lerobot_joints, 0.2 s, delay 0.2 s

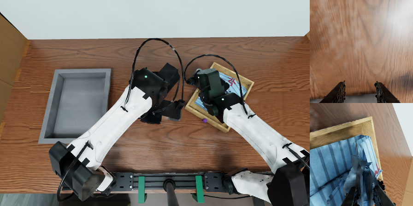R joints 23 87 55 -20 34 -39, 385 -194 157, 67 -32 -66, 46 -52 72, 12. L joints -39 99 93 -85 0 60, 240 59 194, -1 1 -100, -99 13 1, 27. Camera 64 35 799, 35 3 -94, 1 -100 -3
{"right_j1.pos": 23.3, "right_j2.pos": 87.0, "right_j3.pos": 55.2, "right_j4.pos": -20.4, "right_j5.pos": 33.6, "right_j6.pos": -39.0, "right_grip.pos": 13, "left_j1.pos": -39.0, "left_j2.pos": 98.6, "left_j3.pos": 92.6, "left_j4.pos": -84.9, "left_j5.pos": 0.1, "left_j6.pos": 59.9, "left_grip.pos": 30}

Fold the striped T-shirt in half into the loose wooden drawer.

{"right_j1.pos": 23.8, "right_j2.pos": 87.5, "right_j3.pos": 57.4, "right_j4.pos": -21.0, "right_j5.pos": 35.3, "right_j6.pos": -39.2, "right_grip.pos": 0, "left_j1.pos": -39.0, "left_j2.pos": 98.6, "left_j3.pos": 92.6, "left_j4.pos": -84.9, "left_j5.pos": 0.1, "left_j6.pos": 59.9, "left_grip.pos": 31}
